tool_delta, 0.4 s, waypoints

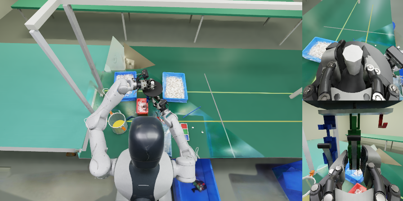R 43 955 661, -62 -37 70, 75 -1 66, 24. L 46 815 682, 95 21 25, 25 0 -97, 27. Camera 1408, 2 84 55, 100 -2 0

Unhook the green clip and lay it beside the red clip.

R504500487500499500476 L500500500500500500473
